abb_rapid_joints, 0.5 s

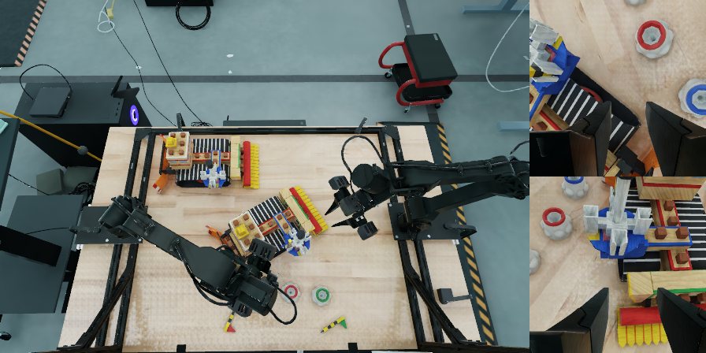R joints -1 55 44 -36 -12 -24, -33 -175 180, -22 64 -73, 90 43 10, 33. L joints -29 120 111 -64 -20 1, -179 17 166, 18 -42 -89, -85 38 -35, 25. Camera -304 19 1016, 43 -1 -90, -1 -100 0
T_ROB_R: MoveAbsJ [-0.6,55.3,44.0,-36.4,-12.1,-23.9], vmax, fine, tool0;
T_ROB_R: g_MoveTo 33.0;
T_ROB_L: MoveAbsJ [-29.3,119.8,111.2,-63.7,-20.2,1.4], vmax, fine, tool0;
T_ROB_L: g_MoveTo 25.0;

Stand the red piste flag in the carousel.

T_ROB_R: g_MoveTo 33.9;
T_ROB_L: MoveAbsJ [-32.2,123.6,112.9,-69.0,-11.3,35.4], vmax, fine, tool0;
T_ROB_L: g_MoveTo 25.5;
